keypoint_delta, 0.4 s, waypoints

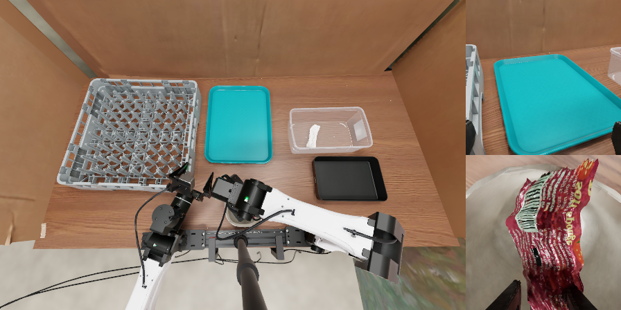R 31 664 45, -3 100 0, 80 3 60, 30. L -124 613 155, 38 11 92, 92 -4 -38, 94. Camera 790, -1 95 33, 100 1 0

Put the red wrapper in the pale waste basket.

R502542497495503482533499510 L500500500
